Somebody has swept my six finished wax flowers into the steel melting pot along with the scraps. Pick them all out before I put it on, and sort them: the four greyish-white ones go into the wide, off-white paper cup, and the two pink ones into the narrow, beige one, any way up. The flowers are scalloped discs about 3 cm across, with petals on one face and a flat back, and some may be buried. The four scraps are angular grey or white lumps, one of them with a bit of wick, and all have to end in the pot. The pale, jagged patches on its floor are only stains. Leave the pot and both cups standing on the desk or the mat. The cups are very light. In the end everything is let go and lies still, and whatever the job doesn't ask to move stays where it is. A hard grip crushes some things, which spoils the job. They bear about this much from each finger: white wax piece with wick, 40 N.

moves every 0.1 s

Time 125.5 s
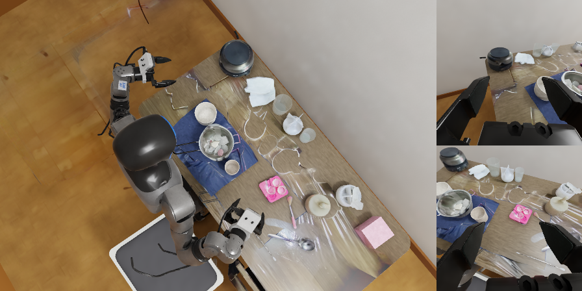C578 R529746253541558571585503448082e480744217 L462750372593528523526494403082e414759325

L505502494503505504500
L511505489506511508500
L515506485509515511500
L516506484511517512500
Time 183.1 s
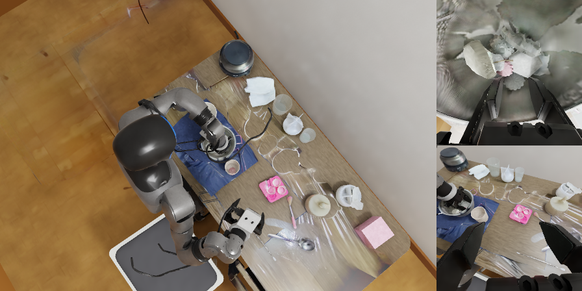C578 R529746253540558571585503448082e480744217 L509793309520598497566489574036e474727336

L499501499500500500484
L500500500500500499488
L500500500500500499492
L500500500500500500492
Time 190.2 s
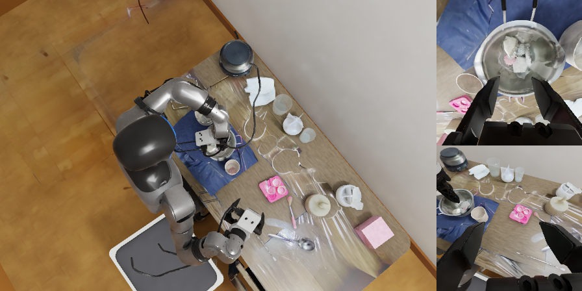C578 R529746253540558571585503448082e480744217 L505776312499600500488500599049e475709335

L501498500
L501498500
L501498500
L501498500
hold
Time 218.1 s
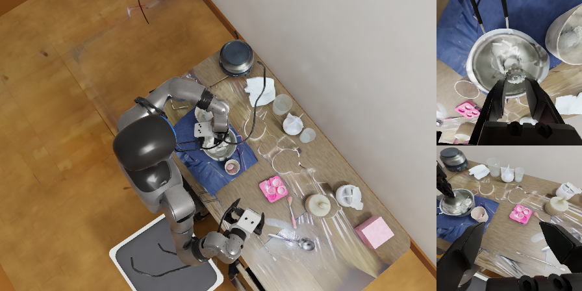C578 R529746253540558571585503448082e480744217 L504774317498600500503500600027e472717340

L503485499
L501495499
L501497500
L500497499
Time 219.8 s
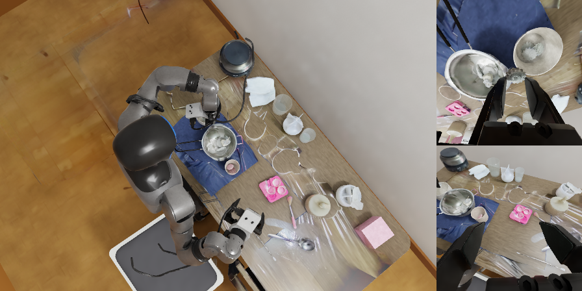C578 R529746253540558571585503448082e480744217 L495773334499600499502501600027e461718350

L482509533
L484508529
L491515519
L496523510
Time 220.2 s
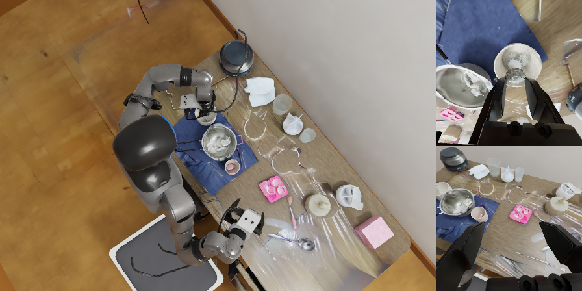C578 R529746253540558571585503448082e480744217 L490777342499600499503501600027e456722352

L499527506
L501524504e500512498
L501520502e501504499
L500517503
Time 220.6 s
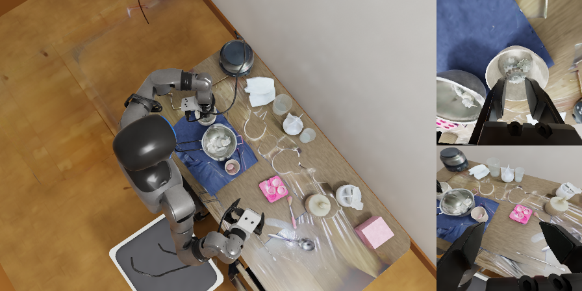C578 R529746253540558571585503448082e480744217 L491785343500600499502501600027e456728352

L499511502
L498506501
L498504500500501501514
L498504499500501501512
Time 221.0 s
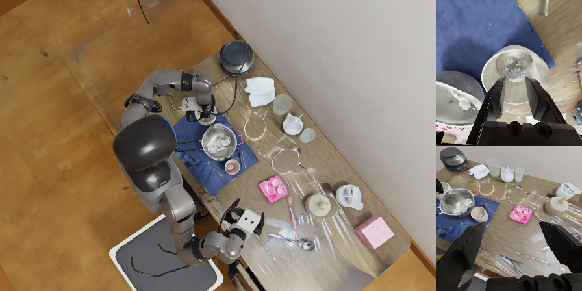C578 R529746253540558571585503448082e480744217 L491786344500600499503501600034e456728351

L497503499500501501508
L497503499
L498502499
L498502500
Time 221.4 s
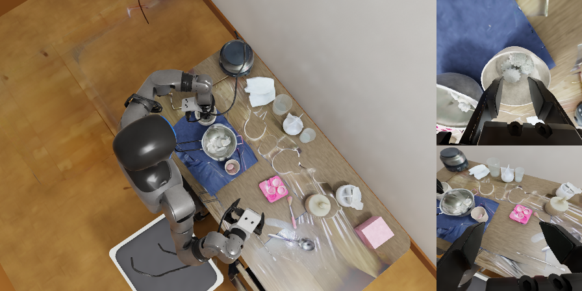C578 R529746253540558571585503448082e480744217 L491787344500600499503501600038e456728351

L499487500
L499472500
L498461498
L496460496e497462504
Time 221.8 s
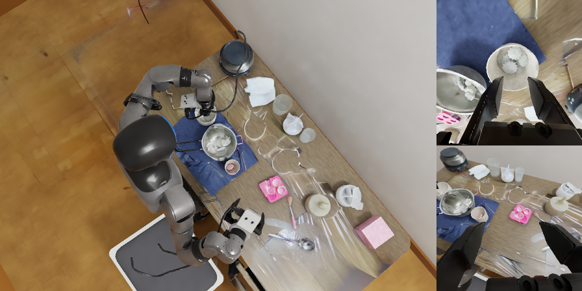C578 R529746253540558571585503448082e480744217 L491777344500600501504499600038e455721353

L488459490498500501513e491458504
L480460487498499502513
L482477486497499503507
L490492491497499503500
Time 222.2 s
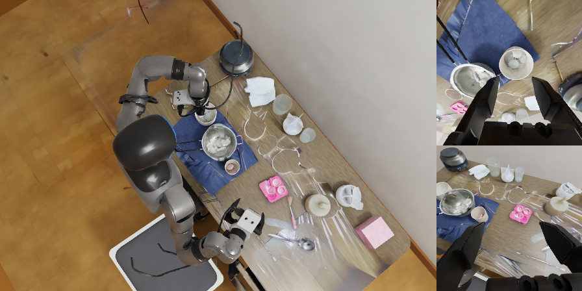C578 R529746253540558571585503448082e480744217 L486764342499600500504500600050e452709354

L497501496
hold
hold
hold
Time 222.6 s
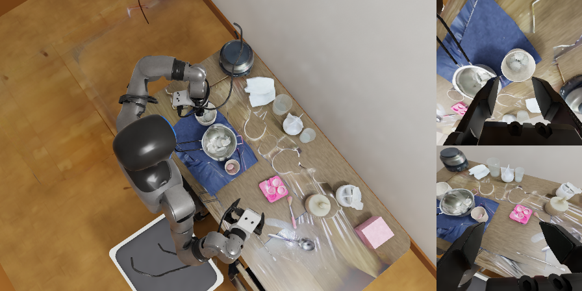C578 R529746253540558571585503448082e480744217 L486765341499600499503501600050e452709354

hold
hold
hold
hold
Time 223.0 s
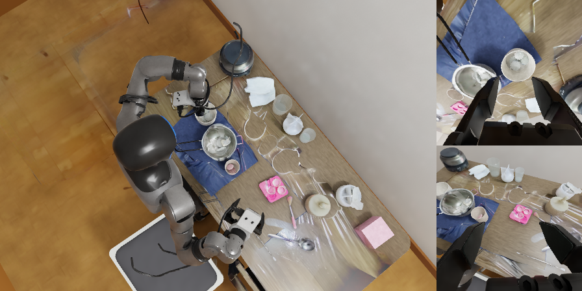C578 R529746253540558571585503448082e480744217 L486765341499600499503501600050e452709354

hold
hold
hold
hold
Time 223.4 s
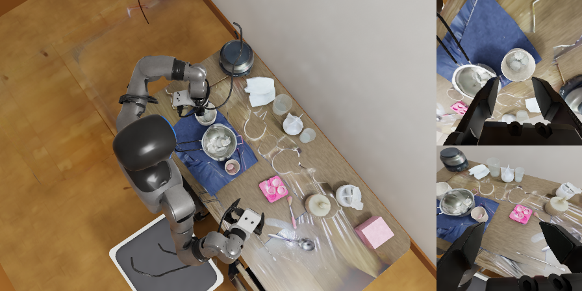C578 R529746253540558571585503448082e480744217 L486765341499600499503501600050e452709354

hold
hold
hold
hold
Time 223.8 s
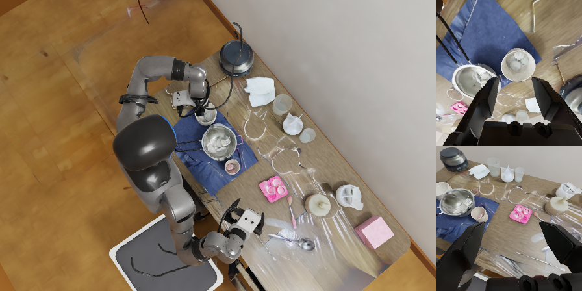C578 R529746253540558571585503448082e480744217 L486765341499600499503501600050e452709354

done
